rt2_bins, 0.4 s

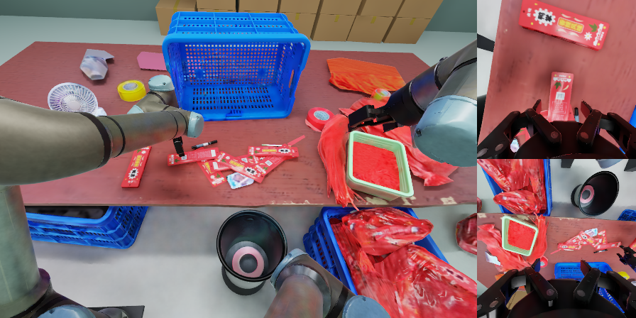R 382 -359 427, 49 2 -87, -4 100 0, 88. L 640 185 76, 2 -5 -100, 97 25 1, 88. Camera -15 -14 769, 65 -5 -76, -3 -100 4

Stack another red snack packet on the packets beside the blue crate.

0 128 128 128 128 128 128 0 130 124 117 128 127 121 0
